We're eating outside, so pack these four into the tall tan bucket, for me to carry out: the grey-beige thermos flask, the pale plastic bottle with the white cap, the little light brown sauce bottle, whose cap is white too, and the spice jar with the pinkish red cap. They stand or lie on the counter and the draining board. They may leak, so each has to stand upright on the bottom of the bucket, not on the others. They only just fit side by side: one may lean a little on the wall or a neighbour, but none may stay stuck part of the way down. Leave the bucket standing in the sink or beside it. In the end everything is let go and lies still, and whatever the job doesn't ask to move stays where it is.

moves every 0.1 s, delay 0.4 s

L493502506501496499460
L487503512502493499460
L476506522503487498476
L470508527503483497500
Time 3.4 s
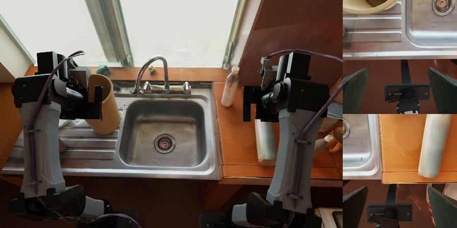C556 R565640339503586551600499495087 L427643343502589546600500496087

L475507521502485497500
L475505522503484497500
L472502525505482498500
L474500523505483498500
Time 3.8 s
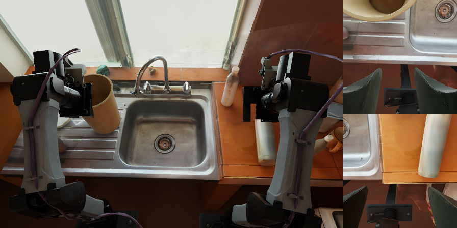C556 R565640339503586551600499495087 L423644348499587548600499503046

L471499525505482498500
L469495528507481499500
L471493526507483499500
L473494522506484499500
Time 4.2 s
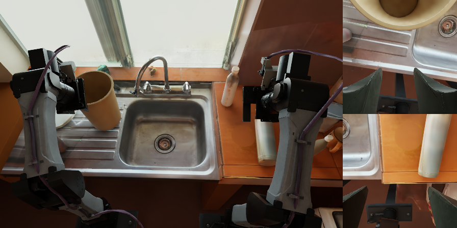C556 R565640339503586551600499495087 L415649355495588548598496518045

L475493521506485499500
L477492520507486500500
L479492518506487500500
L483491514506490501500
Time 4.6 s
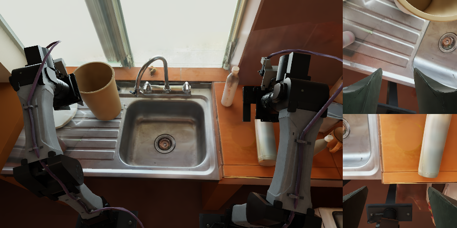C556 R565640339503586551600499495087 L407651363489587548594493533045

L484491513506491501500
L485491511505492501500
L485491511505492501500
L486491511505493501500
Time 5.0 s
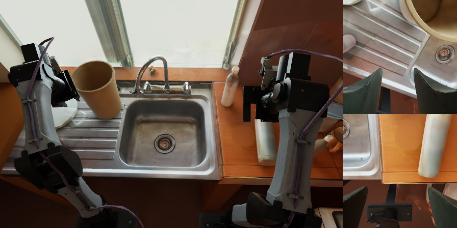C556 R565640339503586551600499495087 L402653368485586548589491544045

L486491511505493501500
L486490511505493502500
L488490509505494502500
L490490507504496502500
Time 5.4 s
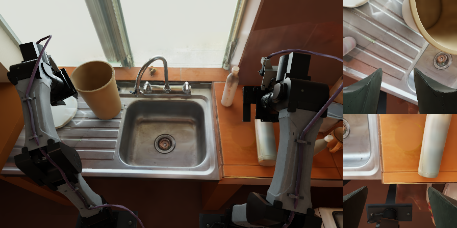C556 R565640339503586551600499495087 L399653370483586548587490549045

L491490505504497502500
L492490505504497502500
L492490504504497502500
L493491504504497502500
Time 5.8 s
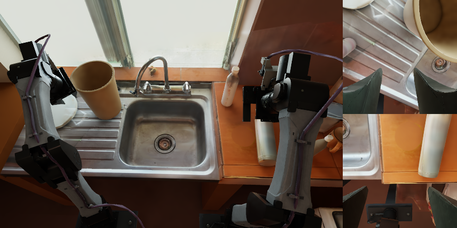C556 R565640339503586551600499495087 L398654372482586548585489552045

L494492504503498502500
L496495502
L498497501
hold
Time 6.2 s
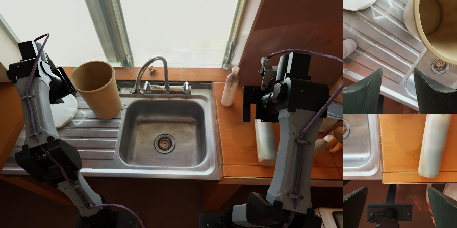C556 R565640339503586551600499495087 L397653372481585549584489553045

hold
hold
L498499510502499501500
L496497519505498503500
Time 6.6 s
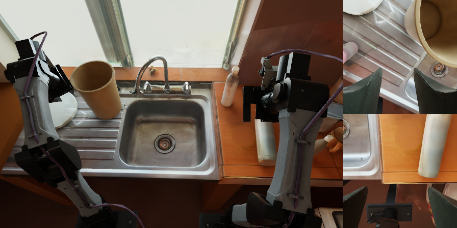C556 R565640339503586551600499495087 L396651373479583551584489554045

L494496531508496505500
L495496536509496506500
L498497531507496506500
L499500530506496505500
L497500533507496506500
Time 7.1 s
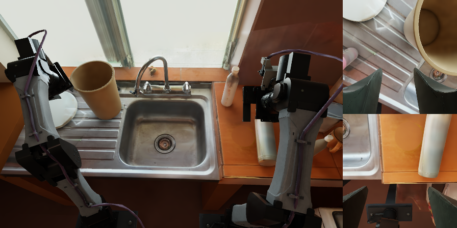C556 R565640339503586551600499495087 L393650377476580554583488555045

L497510527505497505500
L499522518502498503500
L502523506
L505529499495500499500
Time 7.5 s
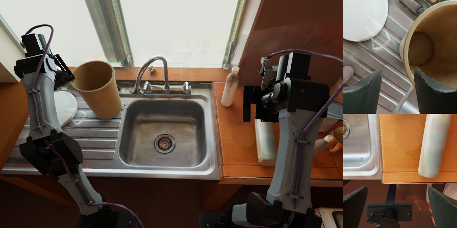C556 R565640339503586551600499495087 L391649389468572561581488557045

L505524500497501499500
L506525500497501499500
L507519498497501499500
L507515498
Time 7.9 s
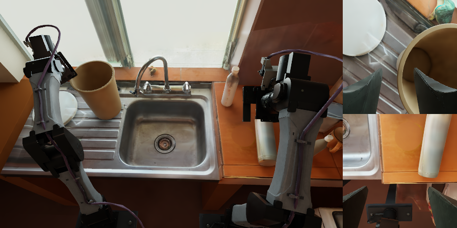C556 R565640339503586551600499495087 L388653396463567564580488559045

L507513498
L507515498
L507515497
L507514497
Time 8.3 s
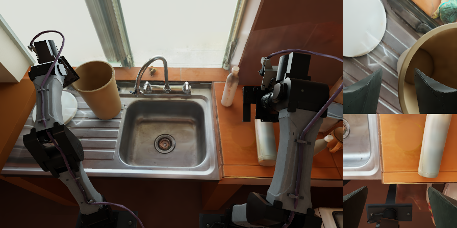C556 R565640339503586551600499495087 L388659397463568563579488560045

L507514497
L507512497
L508508496
L508506496
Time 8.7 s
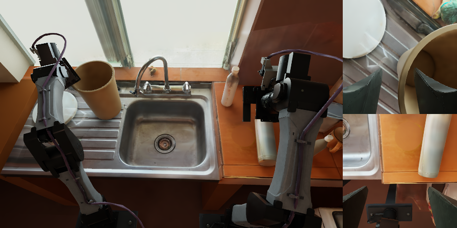C556 R565640339503586551600499495087 L388662398463568563579488560045

L508506496
L508505496
L508506496
L507502496
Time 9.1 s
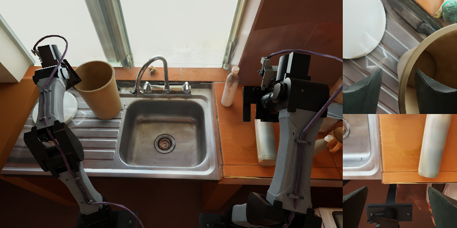C556 R565640339503586551600499495087 L388664398463568563579488560045

L505498497
L502494498
L501492498
L500492499
L500495499
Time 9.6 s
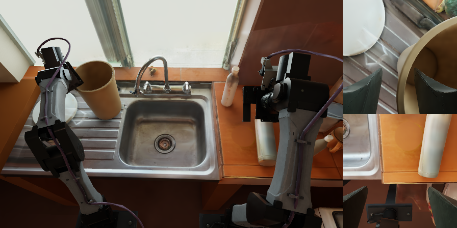C556 R565640339503586551600499495087 L389667398464570561580489559045

L500498500
hold
hold
hold
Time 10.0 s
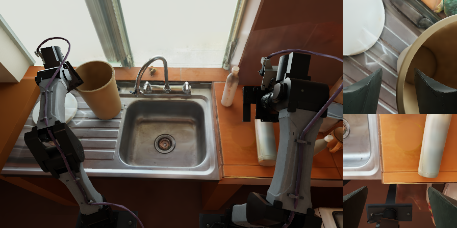C556 R565640339503586551600499495087 L389665397464569562580489559045

L500501501500500500460
L500501500500500500460
L500501500500500500475
L500501500500500500495
hold
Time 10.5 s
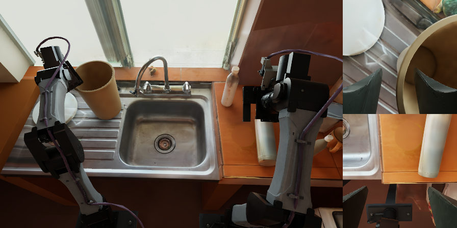C556 R565640339503586551600499495087 L389665397464569562580489559035

hold
hold
hold
hold
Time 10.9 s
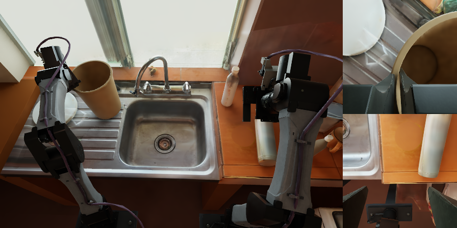C556 R565640339503586551600499495087 L389665397463569562580489559005

hold
L501493500
L500486499
L500478496
L500470497
L500465496504501501496
L500462493505501501496
L501467492505501501496
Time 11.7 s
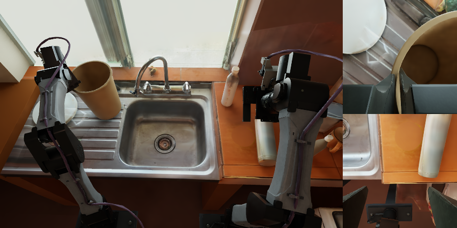C556 R565640339503586551600499495087 L390665396463571560580490560004

L501466492506501502496
L500464494508501502496
L501465492508501502496
L500471490506501501496
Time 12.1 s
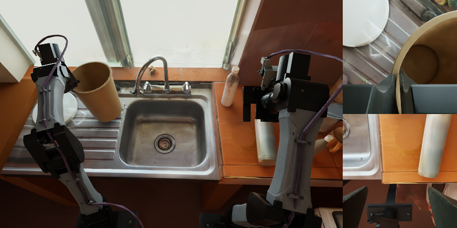C556 R565640339503586551600499495087 L391663392464574557580492560004

L500477490505501501496
L499483493503500500496
L498487495
L498487497
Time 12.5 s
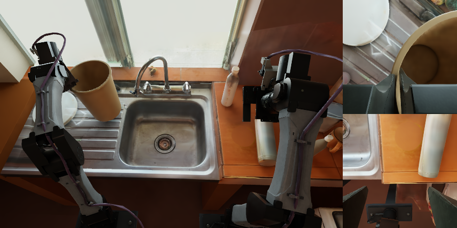C556 R565640339503586551600499495087 L391658391464572560580491559004

L498486498503500500496
L498486498503500500496
L498486498504500500496
L498485499504500501496
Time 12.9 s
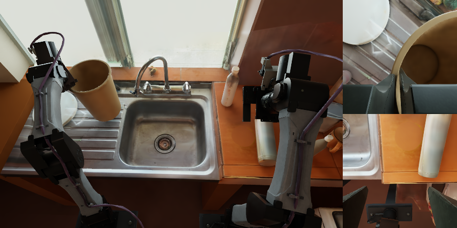C556 R565640339503586551600499495087 L392656389464571560580491559004

L498485500504500501496
L499487500504500501496
L500489501503500501496
L499492501
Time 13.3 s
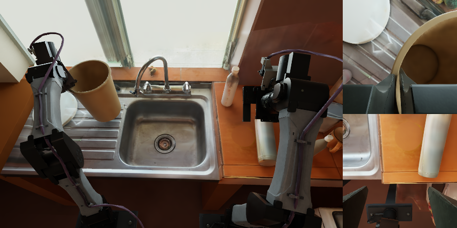C556 R565640339503586551600499495087 L391656389464572560580491559004

L499495502
L500499501
L500500501
hold
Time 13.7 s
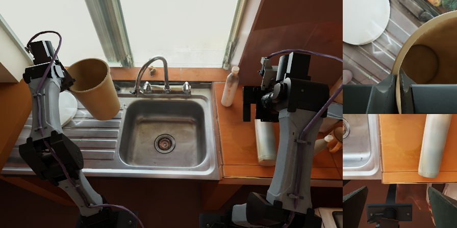C556 R565640339503586551600499495087 L391654388464570561580490559004

L505500487500501500496
L511501473499502500496
L511503472
L512508468497502500496
L513517466496502499496
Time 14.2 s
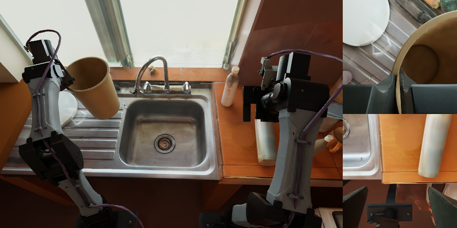C556 R565640339503586551600499495087 L391653388464569562580489559004

L515524459493503498496
L511521470494503498496
L513517470495502499496
L516520467495503499496
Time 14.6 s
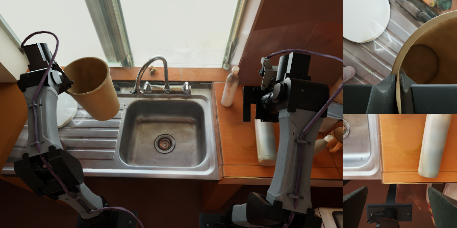C556 R565640339503586551600499495087 L394647379463566566581488557004

L519522461494503498496
L515520471494503498496
L520520474494503498496
L526524474493503498496
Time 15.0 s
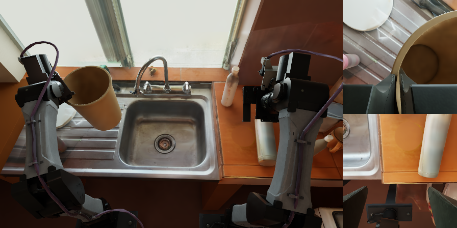C556 R565640339503586551600499495087 L398648368464566566582489556004

L532527469491504498496
L525523477492502498496
L526521483493501498496
L530524486493499498496
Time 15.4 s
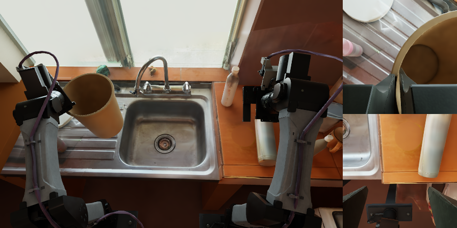C556 R565640339503586551600499495087 L403646357465565568584489554004

L538527484492500497496
L527525488493498498496
L526522492493496499496
L529523495493496499496
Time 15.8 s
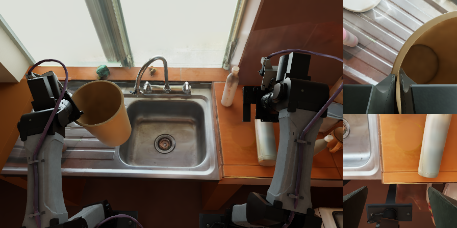C556 R565640339503586551600499495087 L413646350470565569587489548004

L537524495492497499496
L525521497494495500496
L524520498494494500496
L528518501495495501496
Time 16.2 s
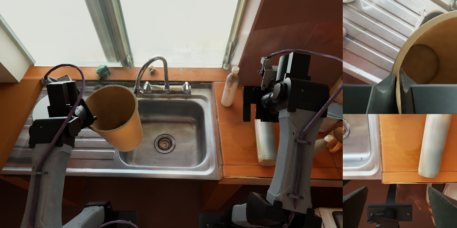C556 R565640339503586551600499495087 L425647346474566570589489543004

L535518502495496502496
L526516505495495502496
L525513510497494502496
L528511514498495502496
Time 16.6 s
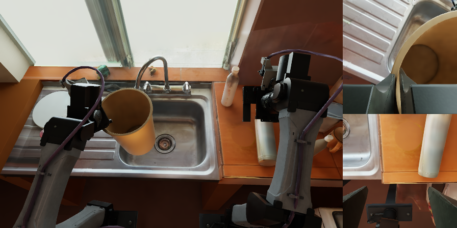C556 R565640339503586551600499495087 L438648344478568570591488541004

L535512516499496503496
L526513513498496503496
L524515515498495503496
L526515519498496504496
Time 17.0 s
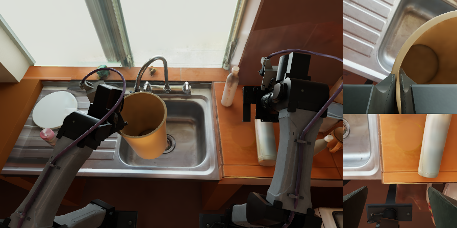C556 R565640339503586551600499495087 L449651344480570569592488538004

L532518524499497504496
L525518519498497504496
L520526518499497504496
L518532518500497504496
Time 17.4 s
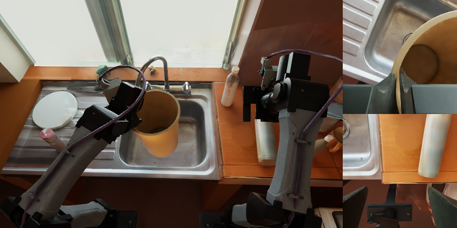C556 R565640339503586551600499495087 L460652347482570569592487537004

L519538518500498504496
L510555511496498507496
L502567505493497509496
L497566501493497509496
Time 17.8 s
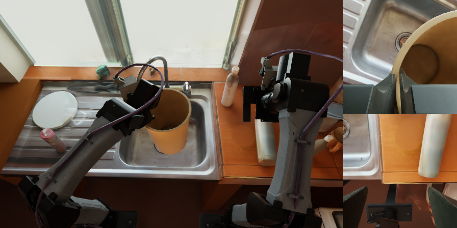C556 R565640339503586551600499495087 L470655353484570570593486535004

L495565500494497508496
L495565499495497508496
L493562498494497508496
L492565497493498509496
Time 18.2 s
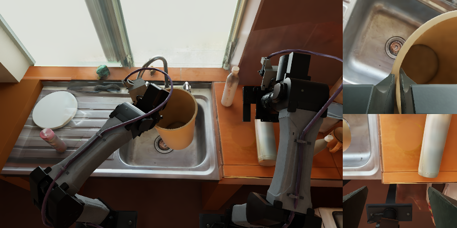C556 R565640339503586551600499495087 L475664357486568572592483534004

L492564497494498508496
L491561495494498508496
L490551492493498509496
L490546492493498509496
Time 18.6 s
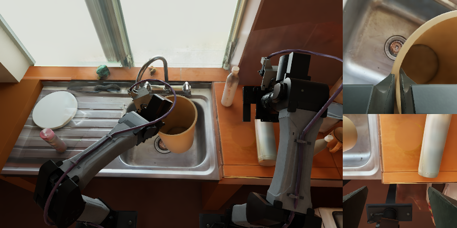C556 R565640339503586551600499495087 L476677359486568572592483534004

L491542493494499508496
L490540493495499508496
L489541491494499508496
L489539490494498508496
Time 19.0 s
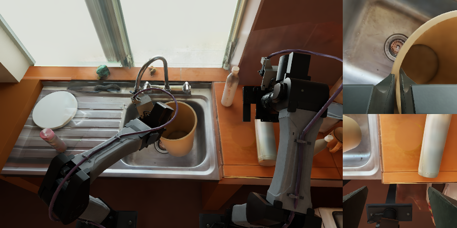C556 R565640339503586551600499495087 L477687359486568572592483534004

L489538490493498508496
L489537490493498508496
L489537491494498508496
L489537491494498508496
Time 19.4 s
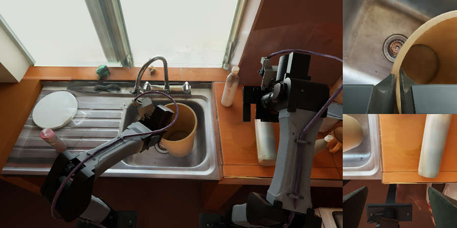C556 R565640339503586551600499495087 L477692360487568572593482534004

L489535490494498508496
L488532490494498508496
L488529490495498508496
L489528490495498507496
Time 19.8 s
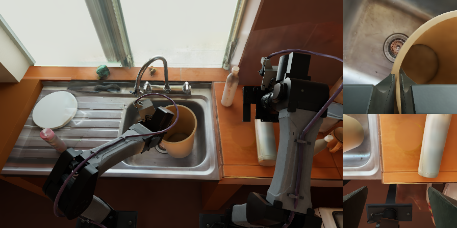C556 R565640339503586551600499495087 L477695360486568572593483534004

L488528490494498508496
L488528489494498508496
L490523491495498507496
L492513494498499504496
